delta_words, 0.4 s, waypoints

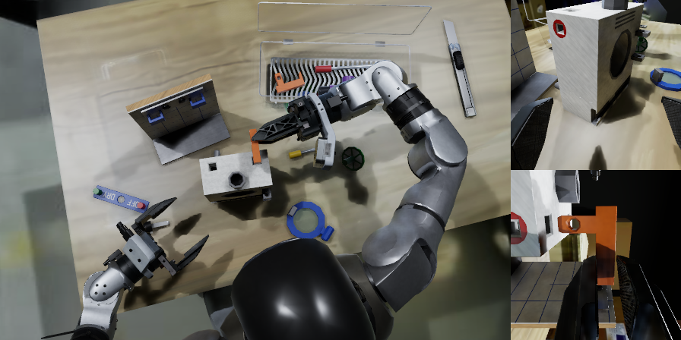R 5 761 180, -92 0 -40, 0 -100 0, 13. L -114 841 57, 74 15 66, 66 -1 -75, 80. Camera 931, 0 99 17, 100 0 0

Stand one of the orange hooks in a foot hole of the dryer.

R left 1 down 2 away 1 ccw 1 tipleft 1 close 13 L right 1 cw 1 open 1
